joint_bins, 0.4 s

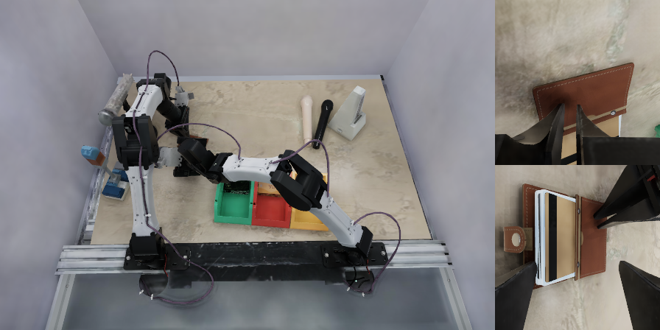R joints 61 137 103 0 17 -42, 355 221 54, 62 57 -54, 73 -18 66, 81. L joints 1 140 121 -69 24 12, 449 251 23, 4 -40 -91, -23 -89 39, 9. Camera -176 25 933, 48 0 -88, -2 -100 0

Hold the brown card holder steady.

128 127 129 126 128 129 237 128 129 130 127 128 128 28
